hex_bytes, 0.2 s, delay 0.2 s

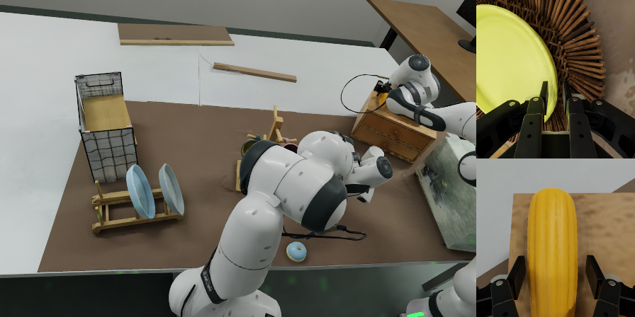R 829 768 1179, 27 81 52, 89 0 -46, 66. L 495 929 704, -13 93 35, 31 38 -87, 21. Camera 966, 14 74 66, 98 -18 0

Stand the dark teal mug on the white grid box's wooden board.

7FA7FC7048008008004167E57E36FD8028067F5BCA
